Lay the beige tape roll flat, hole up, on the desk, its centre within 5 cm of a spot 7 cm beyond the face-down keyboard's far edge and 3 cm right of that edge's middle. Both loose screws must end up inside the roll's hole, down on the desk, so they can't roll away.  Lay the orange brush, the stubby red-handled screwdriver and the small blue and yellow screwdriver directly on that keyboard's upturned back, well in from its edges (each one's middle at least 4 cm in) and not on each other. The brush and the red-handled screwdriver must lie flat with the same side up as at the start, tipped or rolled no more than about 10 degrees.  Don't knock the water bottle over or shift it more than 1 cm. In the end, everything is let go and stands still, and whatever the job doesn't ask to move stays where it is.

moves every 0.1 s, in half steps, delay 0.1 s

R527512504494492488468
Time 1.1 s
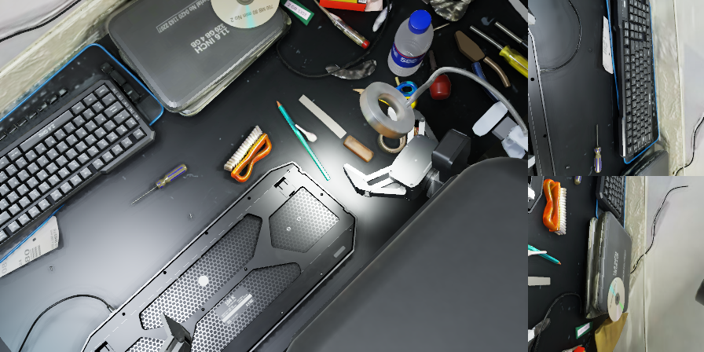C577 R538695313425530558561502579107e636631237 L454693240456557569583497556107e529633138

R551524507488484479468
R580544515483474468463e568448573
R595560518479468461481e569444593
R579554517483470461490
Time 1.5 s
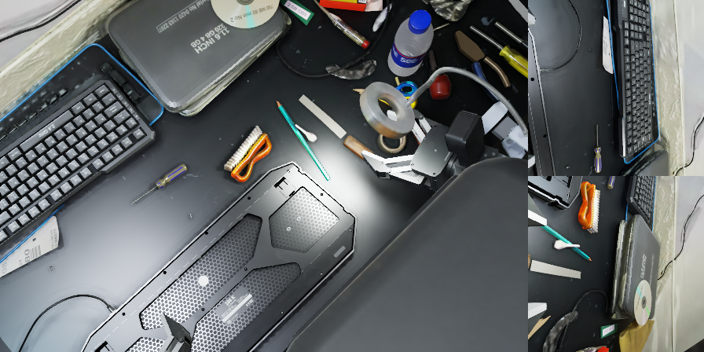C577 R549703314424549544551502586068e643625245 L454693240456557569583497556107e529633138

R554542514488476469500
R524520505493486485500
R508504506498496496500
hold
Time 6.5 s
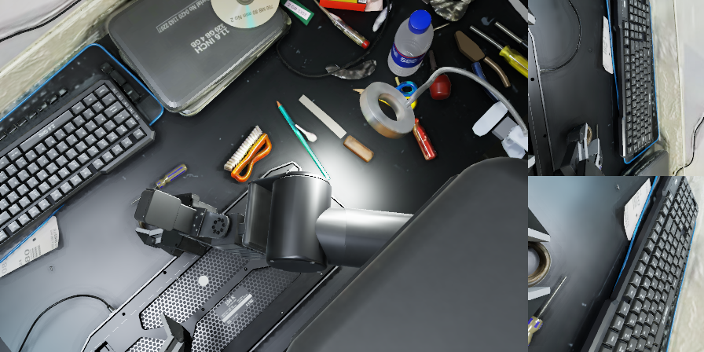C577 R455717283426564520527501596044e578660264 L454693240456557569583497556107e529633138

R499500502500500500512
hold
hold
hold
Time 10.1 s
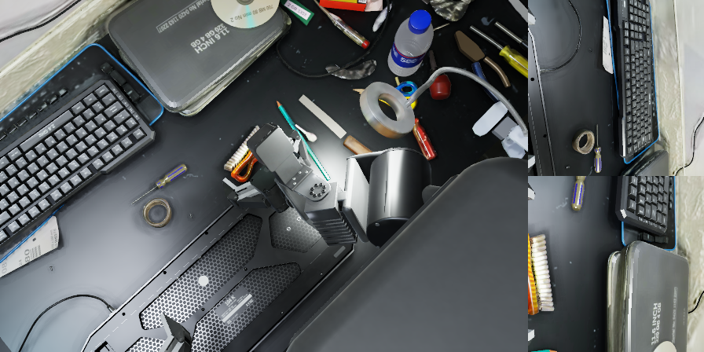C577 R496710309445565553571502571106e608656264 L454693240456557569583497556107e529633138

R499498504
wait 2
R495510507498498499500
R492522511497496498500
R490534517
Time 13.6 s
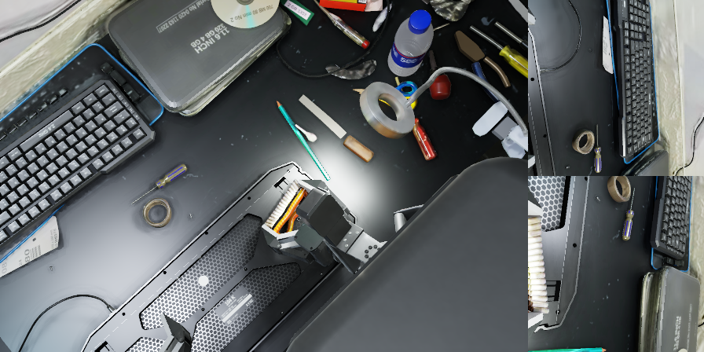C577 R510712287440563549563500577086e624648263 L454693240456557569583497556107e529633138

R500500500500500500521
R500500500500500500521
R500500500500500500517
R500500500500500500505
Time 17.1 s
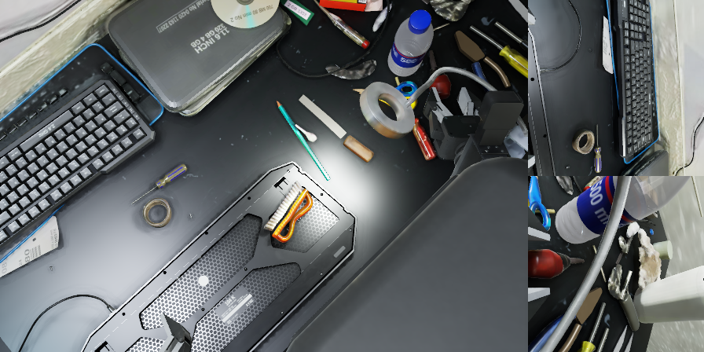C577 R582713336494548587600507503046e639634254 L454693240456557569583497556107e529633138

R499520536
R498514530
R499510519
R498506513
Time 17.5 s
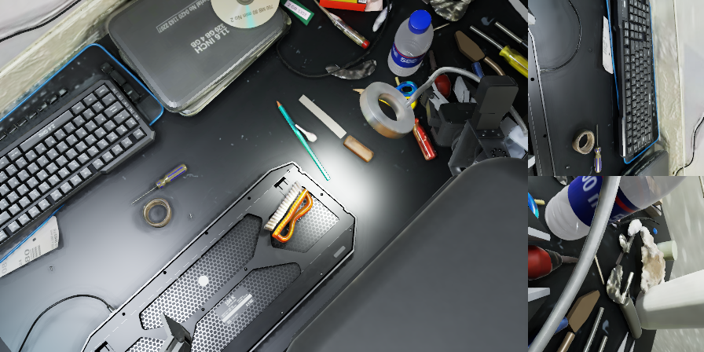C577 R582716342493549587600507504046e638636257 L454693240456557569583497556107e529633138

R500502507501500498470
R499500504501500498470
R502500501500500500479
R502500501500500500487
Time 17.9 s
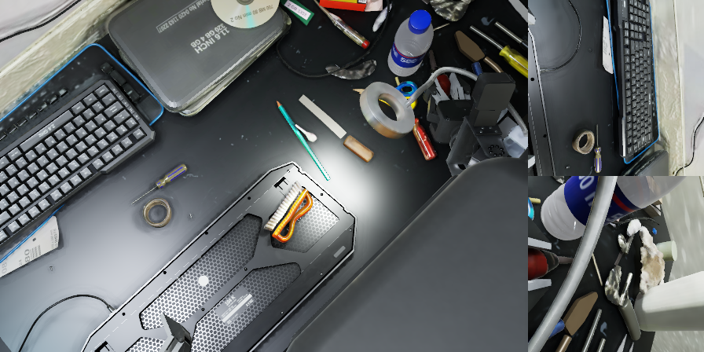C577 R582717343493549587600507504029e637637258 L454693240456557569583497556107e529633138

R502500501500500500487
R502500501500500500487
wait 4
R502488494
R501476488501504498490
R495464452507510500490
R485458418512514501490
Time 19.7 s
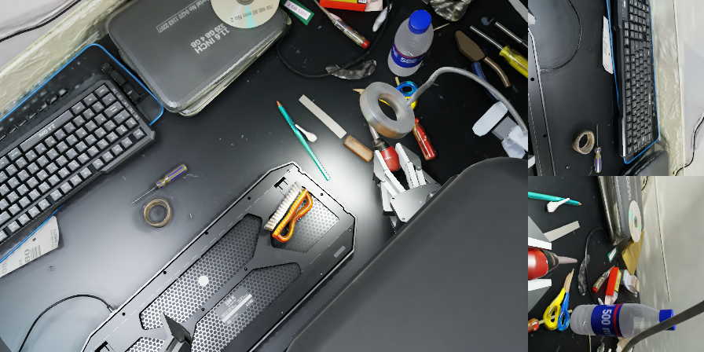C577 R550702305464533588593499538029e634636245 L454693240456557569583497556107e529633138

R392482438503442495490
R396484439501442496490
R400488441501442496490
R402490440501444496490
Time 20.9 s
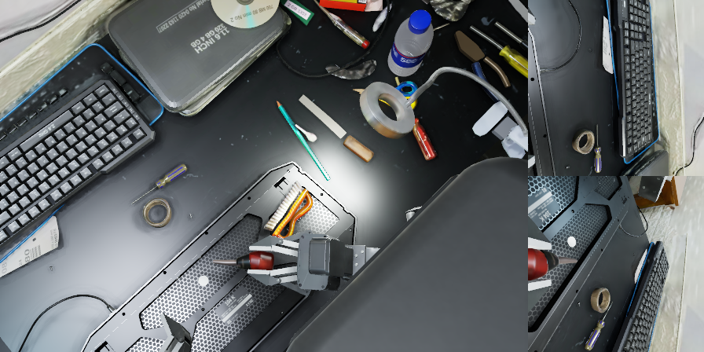C577 R498707263411546503505501600029e627646269 L454693240456557569583497556107e529633138

R494516491
R496504495
R500500497500500500515
R500500497500500500515
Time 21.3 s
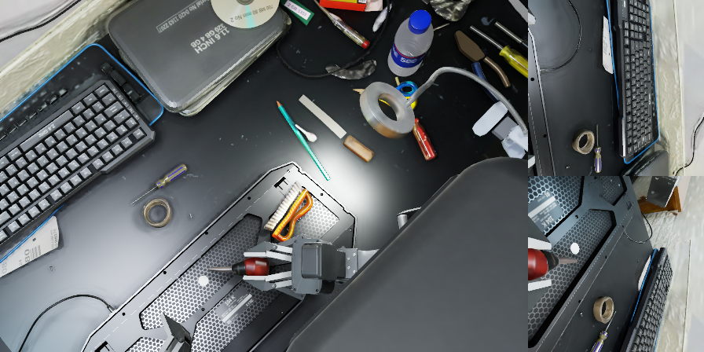C577 R497710262411546501502502600030e624648269 L454693240456557569583497556107e529633138

R498500499500500500512
hold
hold
hold
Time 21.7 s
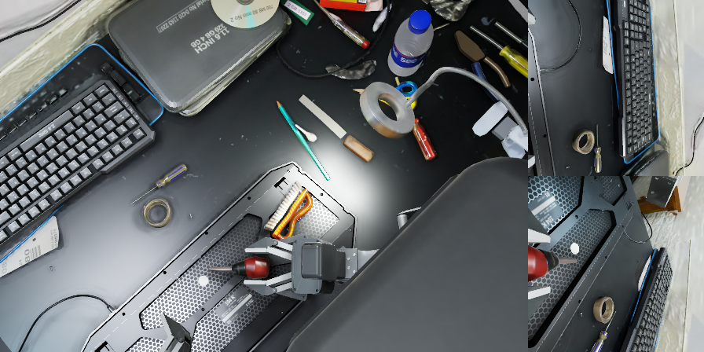C577 R497710262411546501502502600043e625648269 L454693240456557569583497556107e529633138

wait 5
R510474500 L503504517497512500474
R520448499 L506510533496524502474
R543418508499500502508 L505514558495540504462e388532484
R559406517500500500508 L508520572492550504477e363540496
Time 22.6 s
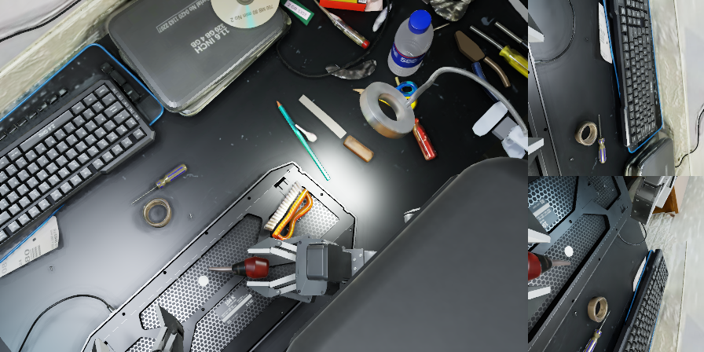C577 R499703262411546501502502600044e628645270 L455695244464559572589498546082e522636137

R559424524501500498510 L506518581491554506472
R549444525500498500506 L506518585492552504482
R529474518 L505516587494552505475
R511490508 L502516587493554507484
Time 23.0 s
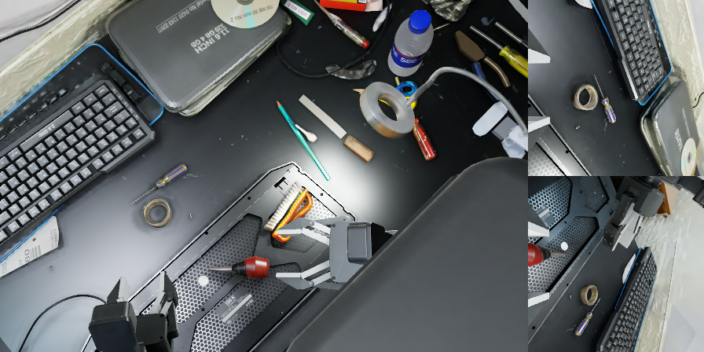C577 R509689266411546501502502600054e639635276 L459700259491563577599500511049e496643141

L502518587491554506487
L499516588493552507494
L499516585494552505500
L500516586494552505500
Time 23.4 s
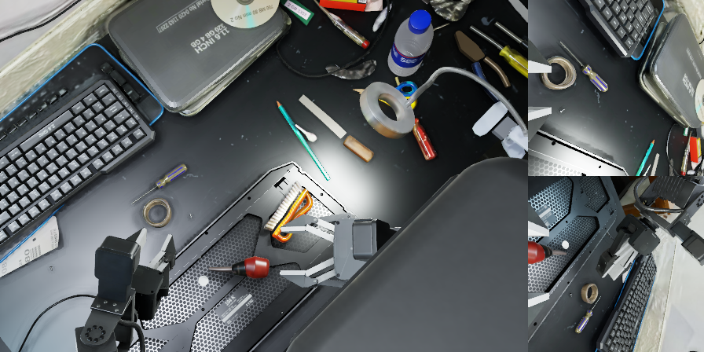C577 R510689266411546500502502600054e640634277 L462705275519568571596501473034e474648156

L499514585493552507500
L501512584493552507500
L501512582494550505500
L500512579494550505500
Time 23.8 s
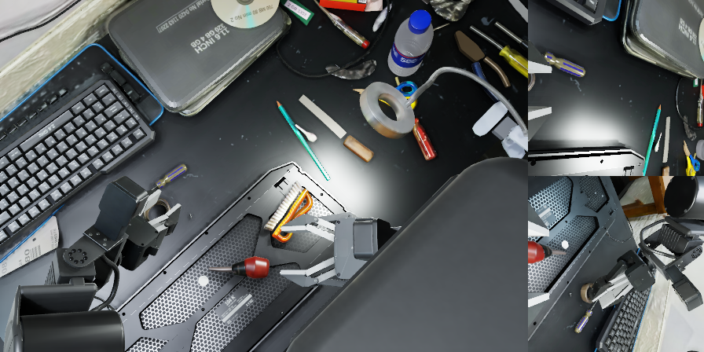C577 R510689266411546500502502600054e640633277 L464710289542573555579501439033e460648177

L499508563495542507500
L499502550497532505500
L498500528498516503500
L495498514
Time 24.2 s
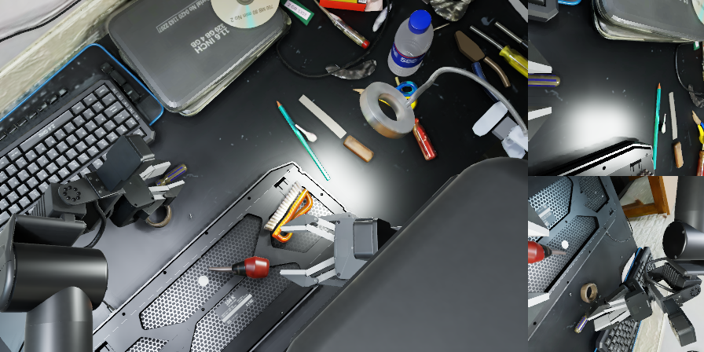C577 R510689266411546500502502600054e640633277 L465712299552575540560500420033e455646196

hold
hold
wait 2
L502508504
L500516507
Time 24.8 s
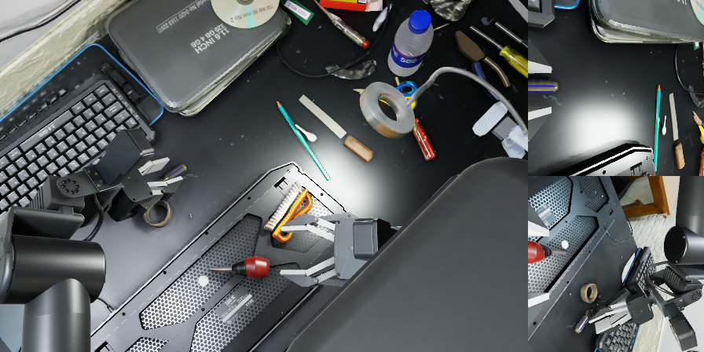C577 R510689266411546500502502600054e640633277 L464712300552576539560500420033e454645198

L503524510
L506528509500498500500
L507524507
L507520505
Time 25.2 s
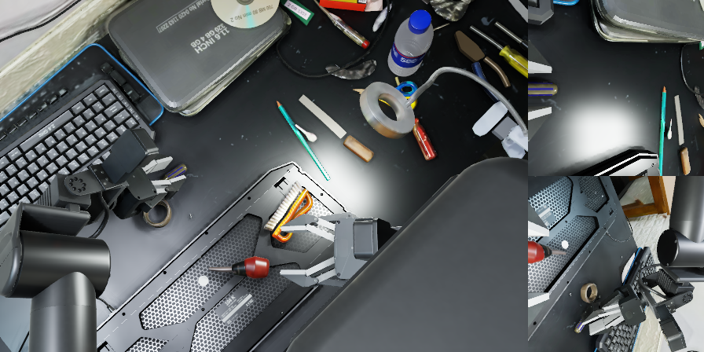C577 R510689266411546500502502600054e640633277 L465716302552576539560500420033e456646201

L505514503
L503508502
L500504503500500500473
L499502502500500500473
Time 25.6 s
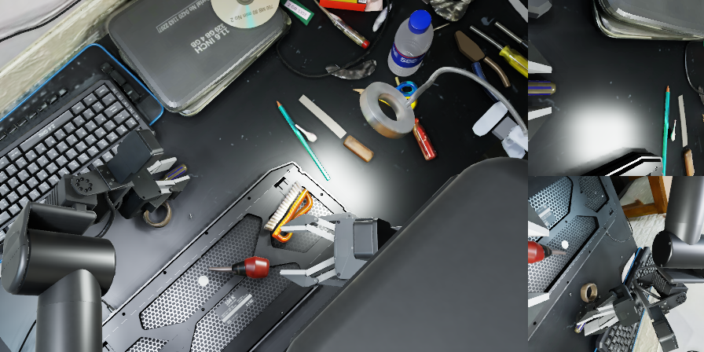C577 R510689266411546500502502600054e640633277 L466719302552576539560500420029e457646202

L499500502500498500482
L500500500500498500492
L500500500500500500492
L500500500500500500492
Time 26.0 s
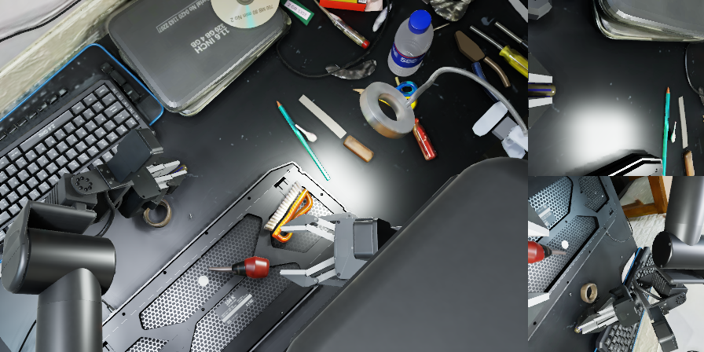C577 R510689266411546500502502600054e640633277 L466719303552576539560500420015e457646202

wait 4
L502484494
L504468488
L514452453501504498490
L525446420502506497490
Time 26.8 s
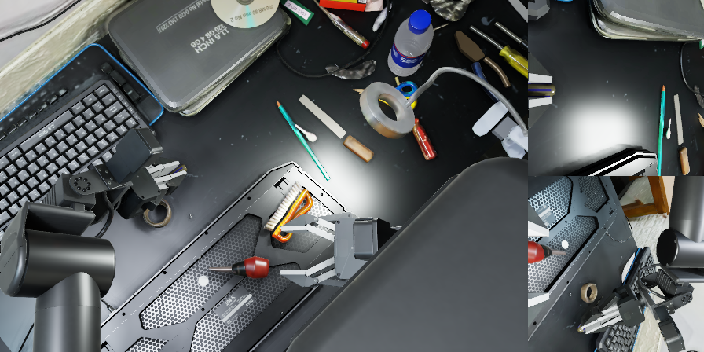C577 R510689266411546500502502600054e640633277 L467714301552576539560500420015e456646198

L533460391
L539474380502504501490
L540486374
L542492372503500502490
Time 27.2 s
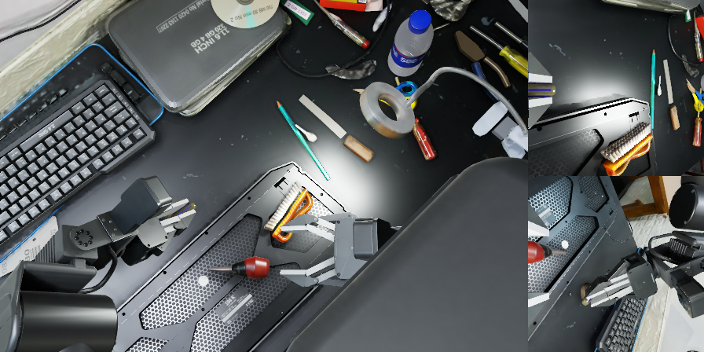C577 R510689266411546500502502600054e640633277 L473706281553575539557502418015e454644176

L542504372502498504490
L547512369500500503490
L541522394
L533530416497500500490
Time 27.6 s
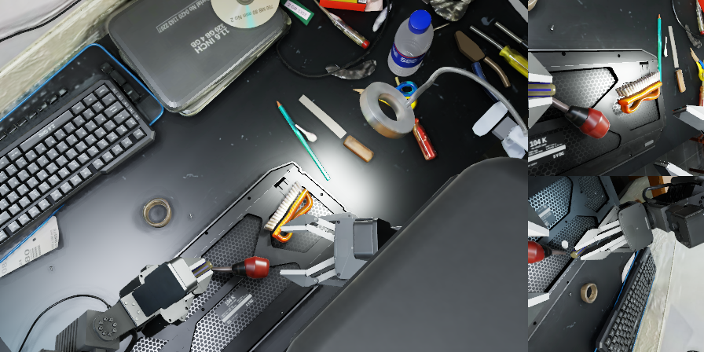C577 R510689266411546500502502600054e640633277 L480706258551576541558506419015e455636155

L520530451
L512526472
L504516491
L503506495
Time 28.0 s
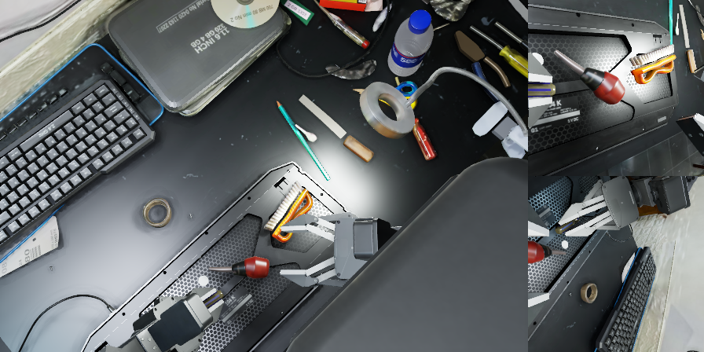C577 R510689266411546500502502600054e640633277 L483711250550576541558505419015e456632148

L503500500500500500515
L503500500500500500515
L503500500500500500513
hold
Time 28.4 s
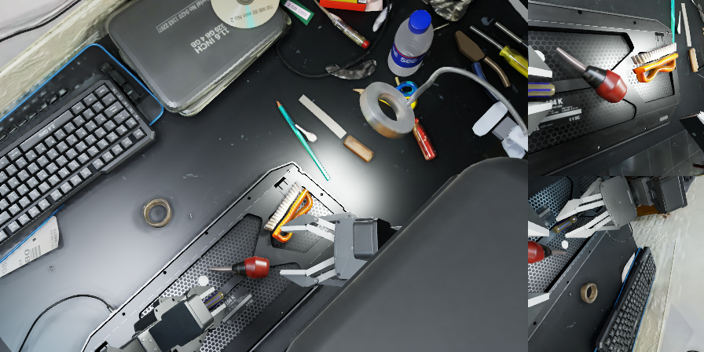C577 R510689266411546500502502600054e640633277 L483712249550576541558505419026e456632148

hold
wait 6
L491486499500506503500
L480470498500512507500
L449464506502528518500
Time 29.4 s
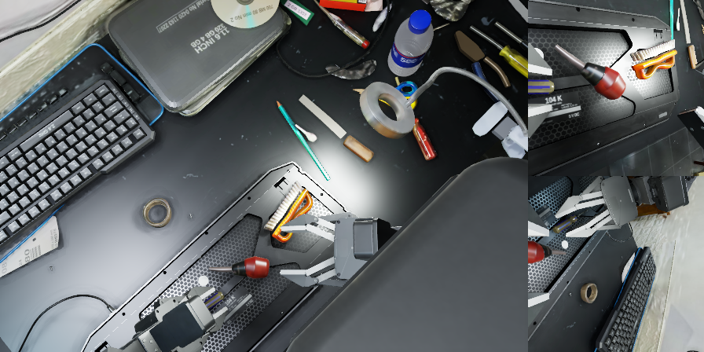C577 R510689266411546500502502600054e640633277 L483711248551577539556505417029e455632149

L424466514503540527500
L408478523504546530496
L403488527502546528500
L400494530504544530495
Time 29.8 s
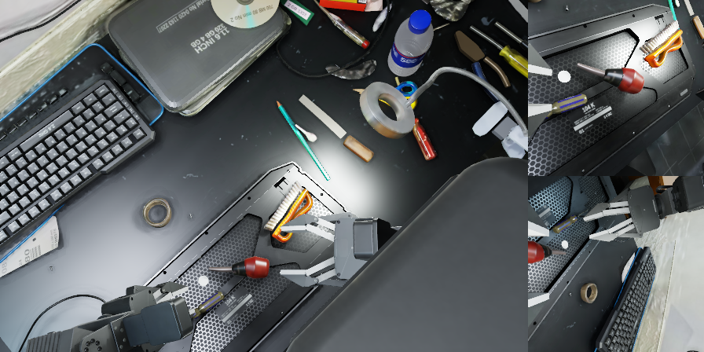C577 R510689266411546500502502600054e640633277 L470706250547585525527513405027e449630155

L399496531504544530500
L399500529504544530500
L396500532504544530500
L398502530502546528495
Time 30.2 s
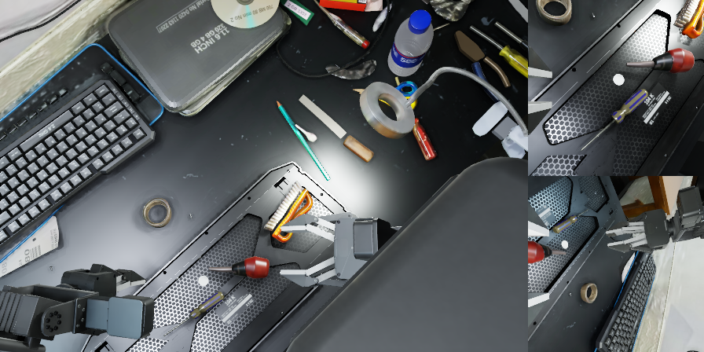C577 R510689266411546500502502600054e640633277 L452707254535593512491516402024e443631167

L400502530502546528495
L401504528502546528500
L401504528502546528500
L407502527501544526500
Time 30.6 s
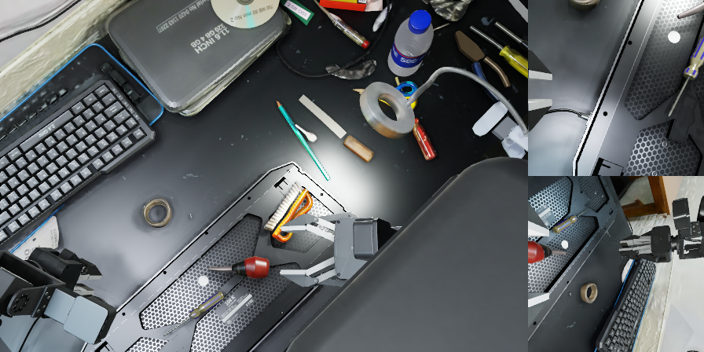C577 R510689266411546500502502600054e640633277 L433709257518598503456511411019e438629183

L411498525501544526500
L430496519499538522500
L448494517500530517500
L472496512501516508500
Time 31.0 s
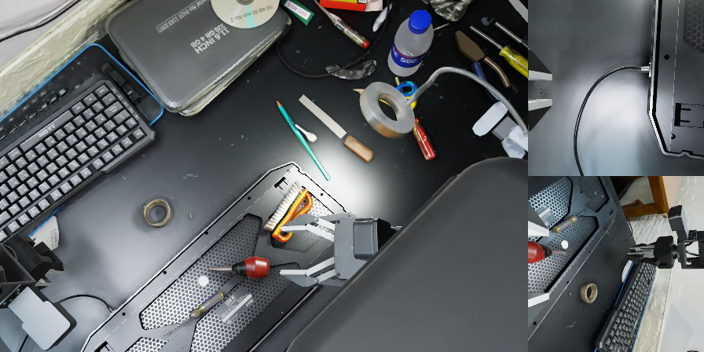C577 R510689266411546500502502600054e640633277 L418710260502600500430502428019e435625196

L491494506
L497496500
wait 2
L496510502499504502500
L496522502499510502500
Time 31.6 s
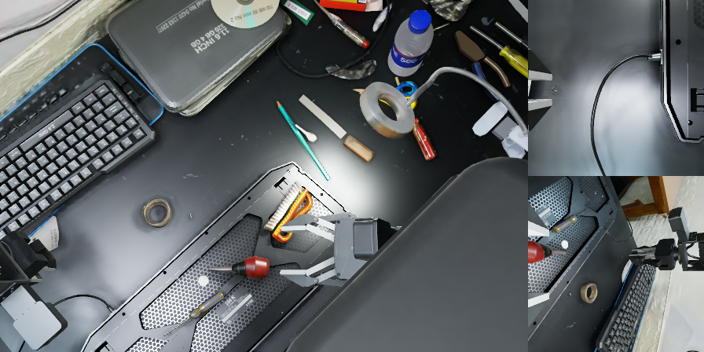C577 R510689266411546500502502600054e640633277 L415710261500600501427500432019e435624198

L499532504500510500500
L499536504
L500534503
L500528503
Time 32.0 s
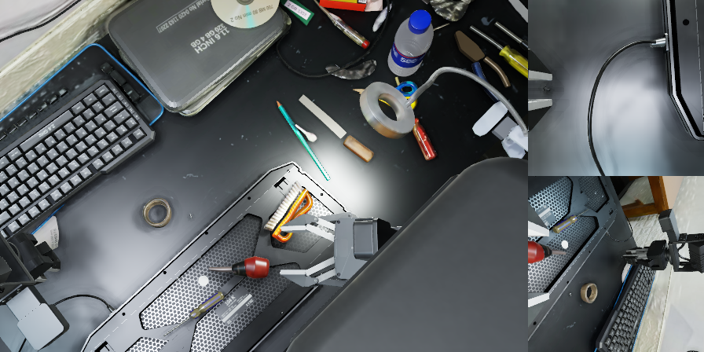C577 R510689266411546500502502600054e640633277 L415717262499600501423500436019e436624202

L500520500
L500516500
L499512502
L502508501
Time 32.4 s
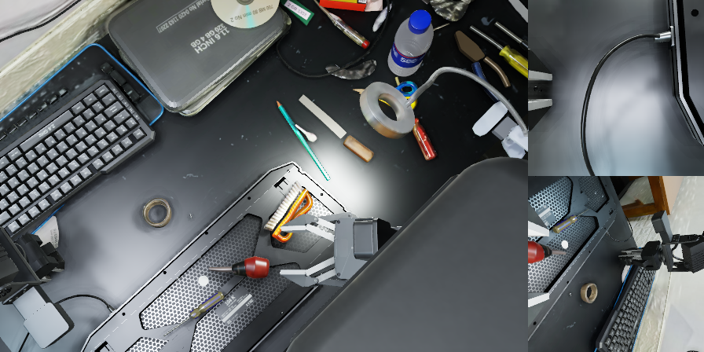C577 R510689266411546500502502600054e640633277 L415721262499600501423500436019e437625203

L500504500500500500481
L500502500500500500481
L500502500500500500490
hold
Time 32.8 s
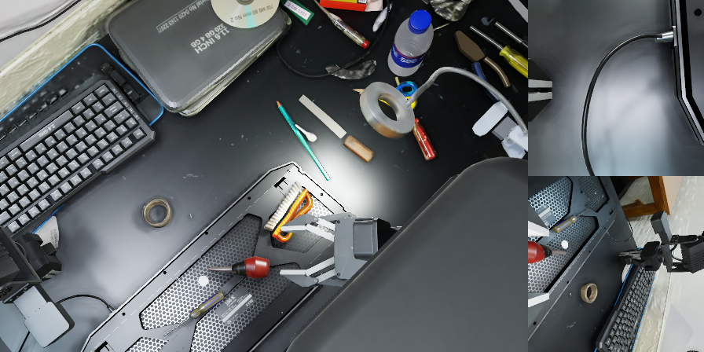C577 R510689266411546500502502600054e640633277 L415721262499600501423500436005e437625204

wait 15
L506488502
L511472505
L546458525501502498496
L576452542
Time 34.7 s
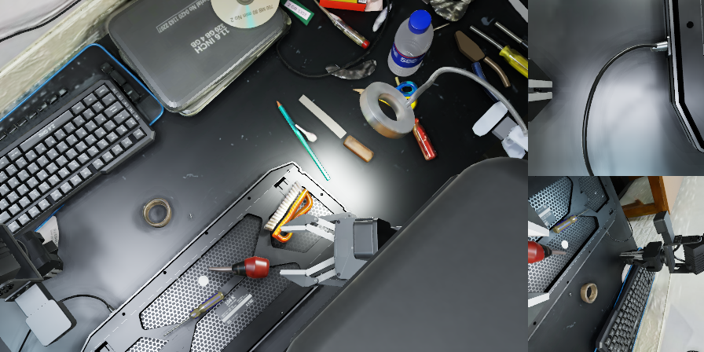C577 R510689266411546500502502600054e640633277 L418718263499600500424500436005e437626203

L604470554
L614486557
L624502556
L623508555
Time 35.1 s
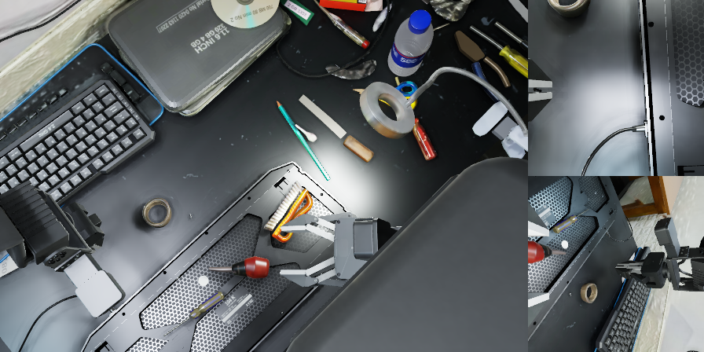C577 R510689266411546500502502600054e640633277 L437712273499600500423499436005e441631203

L604514547
L585516539
L553512525
L536508518
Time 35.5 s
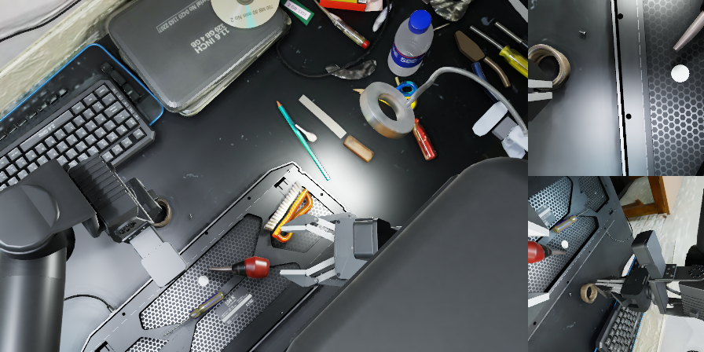C577 R510689266411546500502502600054e640633277 L455715282500600501423501436005e448637208

L514504508
L505502503
hold
hold
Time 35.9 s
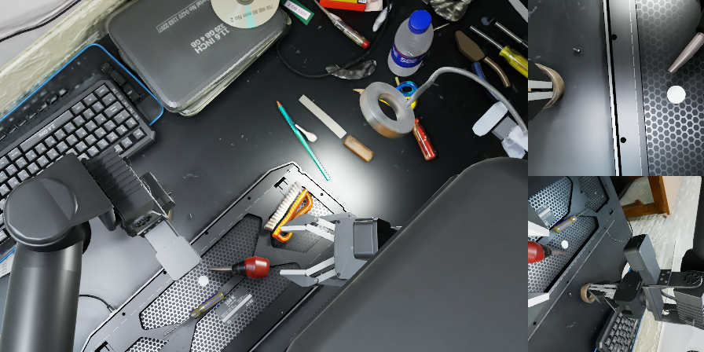C577 R510689266411546500502502600054e640633277 L458716284500600501423501436004e449638209

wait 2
L498498499499502502514
L498498499499502502511
L499498502500500500508
hold
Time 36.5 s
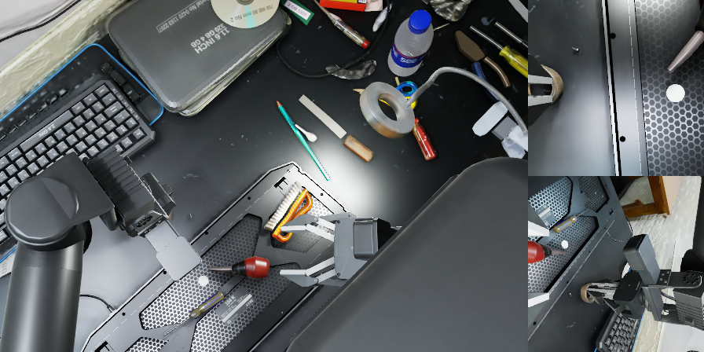C577 R510689266411546500502502600054e640633277 L458716283500600501423500437013e450638210

hold
hold
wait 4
L530488499
L557476499
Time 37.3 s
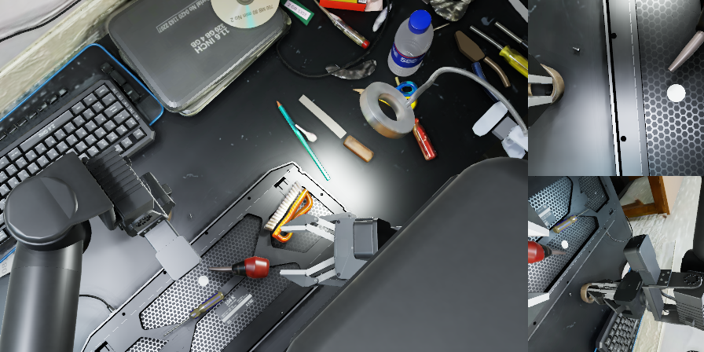C577 R510689266411546500502502600054e640633277 L459715284499600500423500436013e450638209

L577472496501502498505
L578474494501500498505
L550486496
L522498496
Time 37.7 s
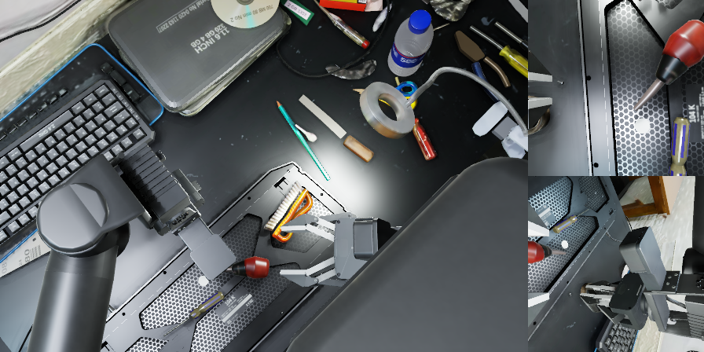C577 R510689266411546500502502600054e640633277 L471710283499600501423500436017e452641207

L502502497
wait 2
L501512498
L501522498
L501534498500502500500
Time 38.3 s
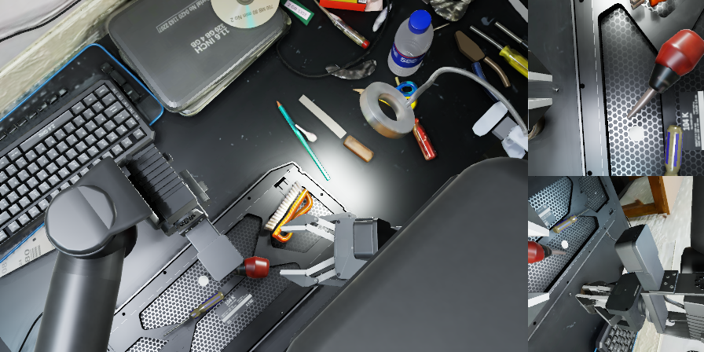C577 R510689266411546500502502600054e640633277 L472711283499600501423501436017e453642207

L504540498
L502538497
L505532496
L503524495
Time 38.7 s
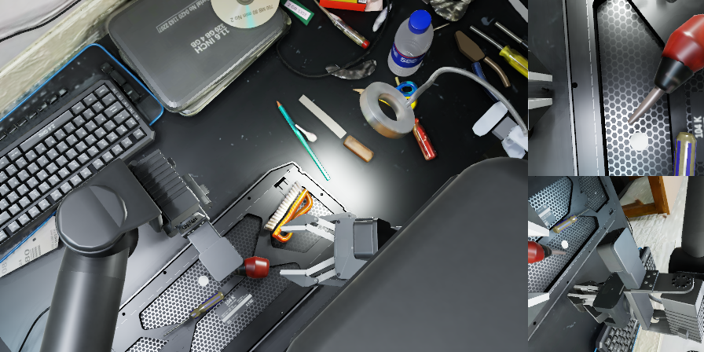C577 R510689266411546500502502600054e640633277 L472718284499600502423501436017e455643208

L505520496
L502514497
L504510498
L501506498498502499483
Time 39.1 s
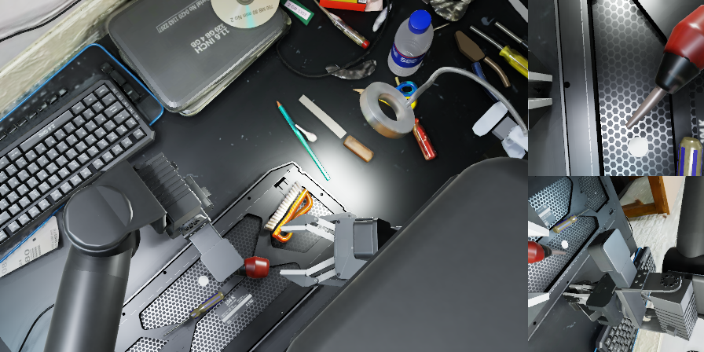C577 R510689266411546500502502600054e640633277 L472721284499600502423501436017e455643208

L504504498500502500483
L503502500500500500491
hold
hold
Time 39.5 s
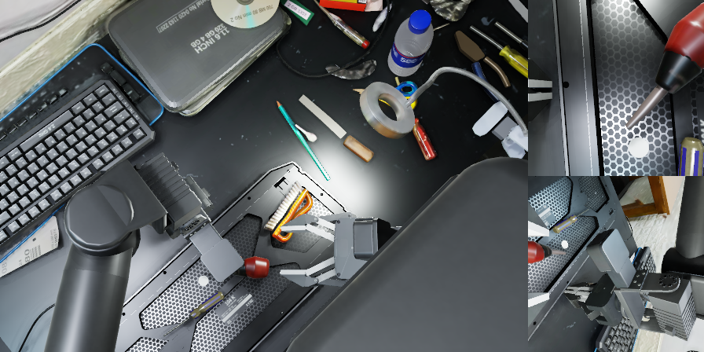C577 R510689266411546500502502600054e640633277 L472721284499600502423501437005e455643208

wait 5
L493482500
L486464500
L454462509
L428468515
L431486515
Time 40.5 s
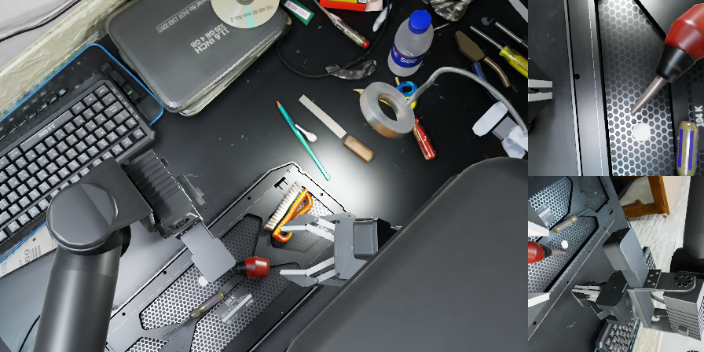C577 R510689266411546500502502600054e640633277 L469716283501600500422501437005e453641208

L447498512
L474500506
L489496505
L497496505
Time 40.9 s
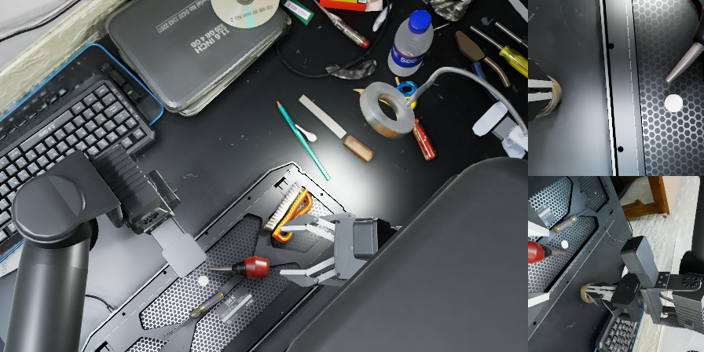C577 R510689266411546500502502600054e640633277 L460716284500600501423501436005e450638210

L497496505
L498496503
L498496503
L498496503
L496496502
L498496503
L498496503
L498496503
L498496503
L498496503
L497498500
L497498500
hold
L499498502500498500514
L499498502500498500509
